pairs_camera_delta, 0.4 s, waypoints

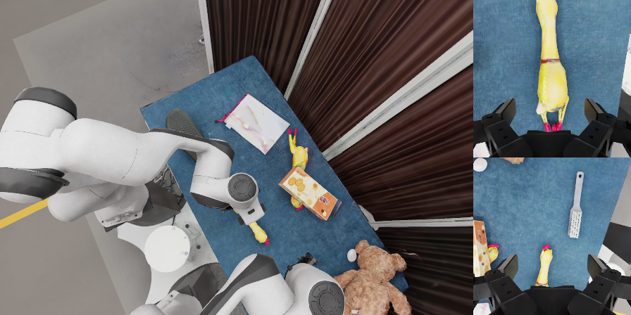R 157 335 811, -1 24 97, -72 67 -18, 85. L 12 153 993, 0 24 97, -86 49 -13, 85. Camera 1162, 1 -25 -97

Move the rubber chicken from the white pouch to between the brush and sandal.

R: position x=+0 y=+0 z=+0 grip=-1 | L: position x=-2 y=+2 z=+3 rotation rx=+0.3 ry=-0.1 rz=+0.2 grip=-1
